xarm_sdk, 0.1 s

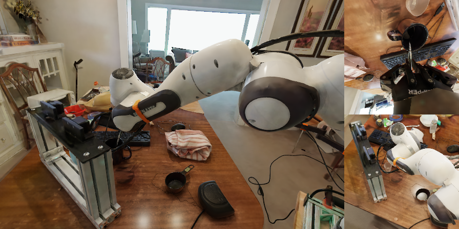R 841 78 131, 39 -22 -90, 79 58 20, 14. Camera 240 495 572, 54 -72 -44, -77 -63 8
arm.set_servo_cartesian([840.6, 77.9, 130.6, 167.7, 23.6, 121.3])
arm.set_gripper_position(139)

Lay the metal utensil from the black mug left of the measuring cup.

arm.set_servo_cartesian([842.1, 79.2, 128.9, 166.7, 22.3, 121.0])
arm.set_gripper_position(3)
